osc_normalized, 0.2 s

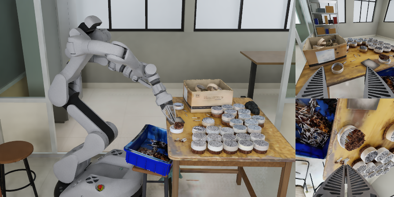R 600 -121 98, 54 -26 -80, 76 57 33, 3. L 336 269 183, 93 2 -38, 2 -100 -1, 119. Camera 1021 -1732 843, -32 88 -34, 94 34 0

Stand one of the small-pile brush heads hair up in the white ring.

[-0.102, 0.118, 0.006, -0.280, -0.110, 0.455, 1.00, 0.000, 0.000, 0.000, 0.000, 0.000, 0.000, -0.99]
